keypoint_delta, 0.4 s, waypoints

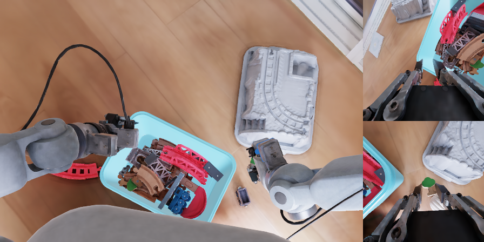R 205 1110 171, -5 95 31, 93 -7 37, 34. L -117 1026 247, 43 84 32, -5 38 -92, 26. Camera 1203, 0 97 25, 100 0 0

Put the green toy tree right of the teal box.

R499552507537497520475501492 L540488517490506446500526441
